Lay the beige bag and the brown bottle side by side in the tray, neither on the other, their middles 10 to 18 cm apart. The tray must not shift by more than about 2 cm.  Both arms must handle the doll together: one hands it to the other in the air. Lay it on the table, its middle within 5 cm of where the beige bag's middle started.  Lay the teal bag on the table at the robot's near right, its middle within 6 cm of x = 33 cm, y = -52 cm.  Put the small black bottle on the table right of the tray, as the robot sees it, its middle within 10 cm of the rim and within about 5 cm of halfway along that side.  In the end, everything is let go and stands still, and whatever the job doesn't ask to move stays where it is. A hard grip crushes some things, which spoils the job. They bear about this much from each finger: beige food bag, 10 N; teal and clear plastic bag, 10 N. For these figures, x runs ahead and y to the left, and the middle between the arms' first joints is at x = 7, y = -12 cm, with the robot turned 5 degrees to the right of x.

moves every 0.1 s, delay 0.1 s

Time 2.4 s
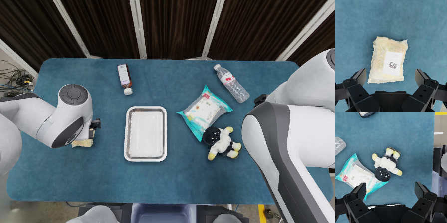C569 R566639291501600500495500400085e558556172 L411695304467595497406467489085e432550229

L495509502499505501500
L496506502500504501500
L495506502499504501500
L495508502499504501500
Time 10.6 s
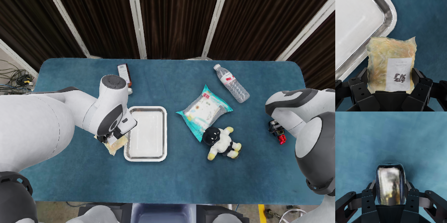C569 R628713312500600500595500531045e575566255 L445701299478594474438466430073e441552239

R500475500 L529501496500482501500
R499466499 L530502495500482500500
R499462498 L528502496499483500500
R499464497 L527502497500484500500
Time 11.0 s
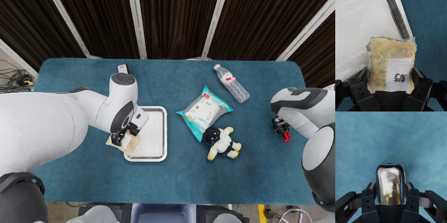C569 R628701313500600500595500531045e574561248 L459701297487594469462466414073e443553241

R499477497 L518501498500489500500
R499491498 L519501497500488500500
R500501498 L523502497500484500500
L528504496500483500500
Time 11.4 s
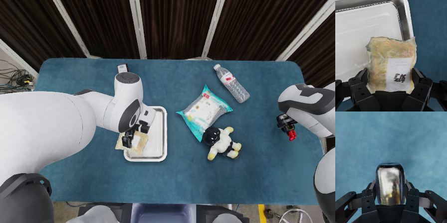C569 R628695312500600500595500531045e573557242 L466701296492594467477466409073e445554242

L526505497500482501500
L519509498500486500500
L515511499500492500500
L511510499500495500500
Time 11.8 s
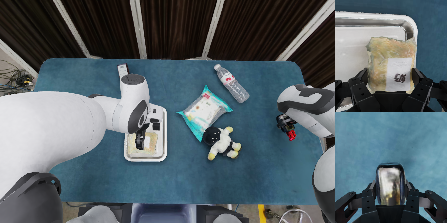C569 R628696312500600500595500531045e573558243 L476703294500594466498466406073e447555243

L505510500
L500509501
L499511501
L500510501
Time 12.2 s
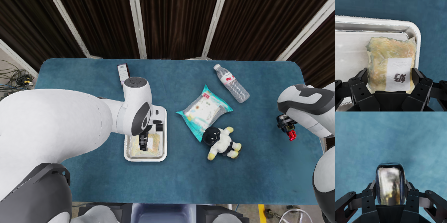C569 R628695312500600500595500531045e573558243 L478707294501594466501466406073e448556247

L500509501
L501508501
L501509501
L501506501
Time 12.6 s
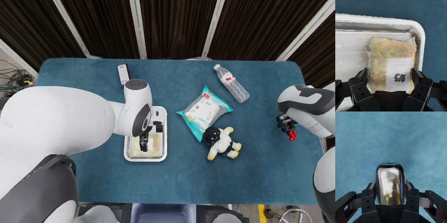C569 R628695312500600500595500531045e573558243 L478710294501594466501466406073e449557249

L500503501
hold
hold
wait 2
R488496499 L500501500500500501512
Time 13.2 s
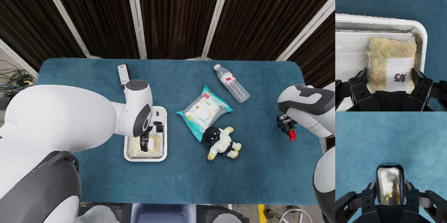C569 R628695312500600500595500531045e572557242 L478710294501594466501466406073e449558250

R477492498 L500500500500500500512
R467488498 L500499501500500500509
R468488497 L499499501
R469491496 L499489503
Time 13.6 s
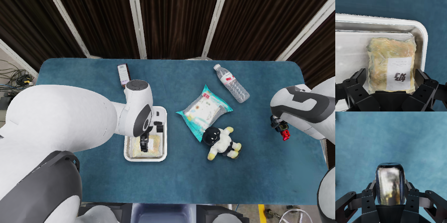C569 R618692311500600500595500531045e570555236 L478710294501594466501466406085e449558249

R468494496500501500490 L500479506
R466497497500503500490 L499470513
R466498498500505500490 L497470516
R467499498501505500490 L494479519500504500483
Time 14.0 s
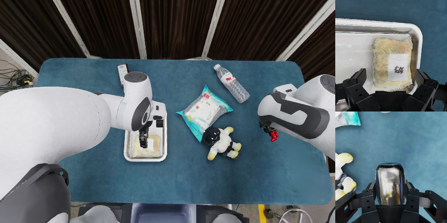C569 R602689310500600499596500527045e568552228 L478700299501594466501466406085e447556245

R467500498501505500490 L493486520501508499483
R467501497501505499490 L491494522502511499486
R466500498500504499490 L490499524503512498500
R466500498500504500490 L490502527503512498500
